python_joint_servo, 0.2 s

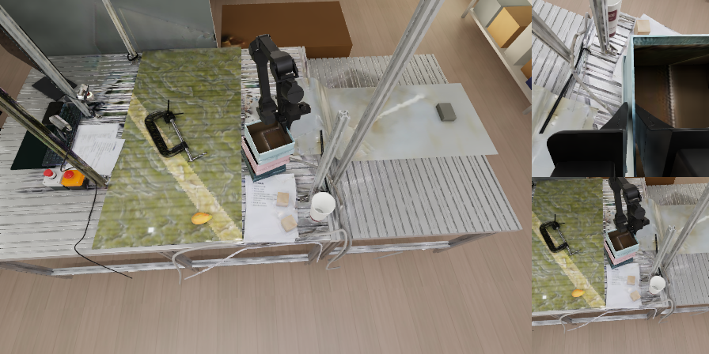R joints 20 69 79 -75 3 -5, -78 247 265, -9 43 -90, 92 39 9, 2. Camera 2 865 1084, 0 -45 -89, -100 0 0
arm.servo_j([0.345, 1.200, 1.384, -1.302, 0.057, -0.091])
arm.gripper.move(0.002)

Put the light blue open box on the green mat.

arm.gripper.move(0.000)
